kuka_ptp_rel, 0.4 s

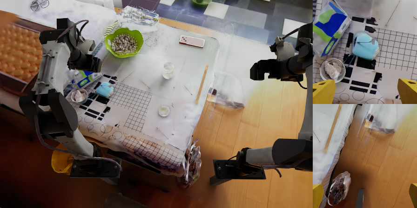R joints -14 78 99 -84 -6 -11, 274 -358 320, 46 1 -89, -1 -100 -1, 94. L joints 7 96 97 -71 7 16, 373 341 237, 36 -6 -93, -16 -99 1, 65. Camera -159 45 849, 50 1 -87, 1 -100 0

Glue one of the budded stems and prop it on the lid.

L: PTP_REL {A1 -1.93, A2 5.86, A3 -0.35, A4 5.50, A5 0.83, A6 2.90}
L: GRIP(48.8)
